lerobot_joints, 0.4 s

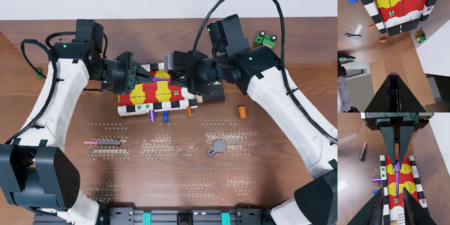R joints 26 101 91 -44 -40 -57, 357 32 243, 15 77 -62, 98 -1 22, 26. L joints -5 104 89 -60 53 -92, 370 96 219, 13 -80 -59, 97 -3 24, 10. Camera 54 30 794, 35 2 -93, 0 -100 -2
{"right_j1.pos": 25.8, "right_j2.pos": 101.1, "right_j3.pos": 91.2, "right_j4.pos": -43.6, "right_j5.pos": -39.7, "right_j6.pos": -56.6, "right_grip.pos": 29, "left_j1.pos": -4.5, "left_j2.pos": 104.0, "left_j3.pos": 88.8, "left_j4.pos": -59.9, "left_j5.pos": 53.4, "left_j6.pos": -92.5, "left_grip.pos": 12}

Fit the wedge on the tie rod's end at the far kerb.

{"right_j1.pos": 25.3, "right_j2.pos": 100.0, "right_j3.pos": 91.3, "right_j4.pos": -44.1, "right_j5.pos": -38.1, "right_j6.pos": -57.1, "right_grip.pos": 29, "left_j1.pos": -4.5, "left_j2.pos": 103.5, "left_j3.pos": 88.9, "left_j4.pos": -60.3, "left_j5.pos": 53.7, "left_j6.pos": -92.6, "left_grip.pos": 0}
